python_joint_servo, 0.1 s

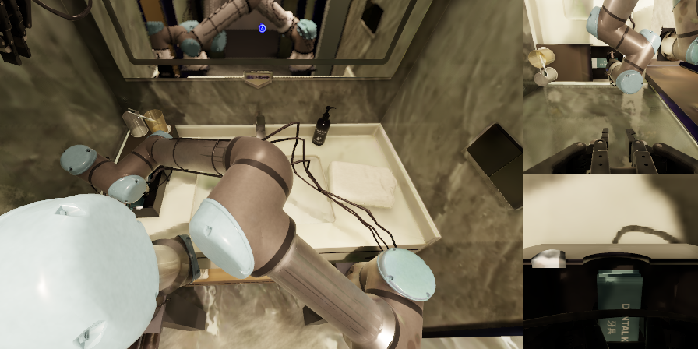R joints 151 -35 58 -120 -103 59, 346 429 23, 25 0 -97, -2 100 0, 48. L joints -69 -71 -77 -114 110 -67, 319 418 551, 0 37 -93, -100 0 0, 24. Camera -113 4 751, 60 -5 -80, -5 -100 2
right.servo_j([2.634, -0.619, 1.018, -2.096, -1.794, 1.031])
right.gripper.move(0.048)
left.servo_j([-1.202, -1.240, -1.336, -1.996, 1.924, -1.177])
left.gripper.move(0.024)

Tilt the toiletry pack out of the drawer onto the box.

right.servo_j([2.634, -0.621, 1.013, -2.089, -1.794, 1.031])
right.gripper.move(0.008)
